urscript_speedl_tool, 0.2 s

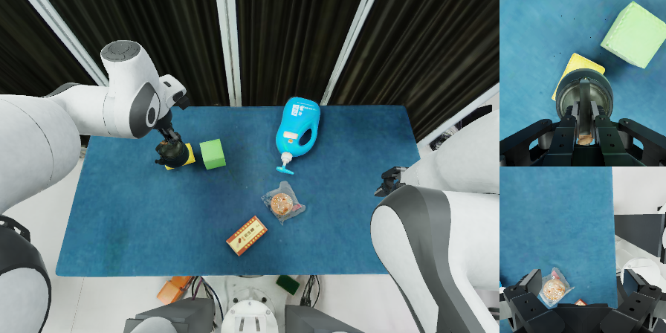R 270 539 116, 0 100 -2, -8 -2 -100, 85. L -239 694 381, -1 100 -1, 72 0 -70, 10. Camera 849, 0 92 38, 100 0 0

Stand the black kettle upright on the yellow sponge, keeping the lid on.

speedl(in_tool([0.000, 0.000, 0.000, 0.00, 0.00, 0.00]), a=5) # right
rq_move(0) # right
speedl(in_tool([0.001, -0.007, 0.027, 0.00, 0.00, 0.00]), a=5) # left
rq_move(254) # left
